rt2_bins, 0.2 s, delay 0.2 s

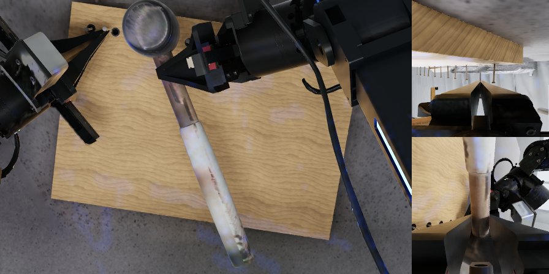R 413 62 123, -23 87 -44, -10 43 90, 20. L 448 149 54, 56 -74 -37, 79 61 -1, 1. Camera 428 4 708, -14 5 -99, -2 -100 -5

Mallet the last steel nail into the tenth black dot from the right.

0 128 128 128 128 128 128 255 128 128 128 128 128 128 255
